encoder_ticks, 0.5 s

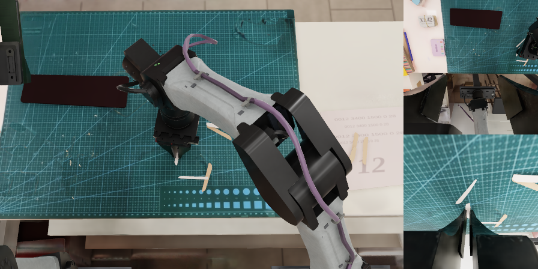R joints 42 122 89 -57 -1 52, 255 43 15, -2 0 -100, -17 -99 1, 5. L joints 12 86 111 -88 6 9, 273 275 306, 45 -1 -89, 1 -100 2, 87. Camera -6 -10 850, 33 1 -94, -1 -100 -1
2531,3437,3058,1394,2042,2644,5,2184,3027,3308,1044,2115,2155,87

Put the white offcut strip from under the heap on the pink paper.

2496,3358,3051,1324,2045,2607,0,2184,3027,3308,1044,2115,2155,87
